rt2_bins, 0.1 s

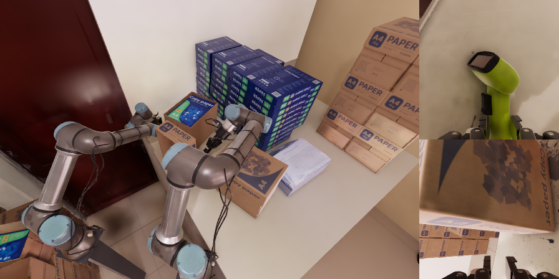R 540 -253 249, -48 56 -68, 61 -34 -72, 20. L 858 197 27, 33 -12 -94, 89 -30 35, 31. Camera -150 -406 1120, 66 13 -74, 19 -98 0

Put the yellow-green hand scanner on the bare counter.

0 128 128 128 128 128 128 197 129 128 129 128 128 128 102
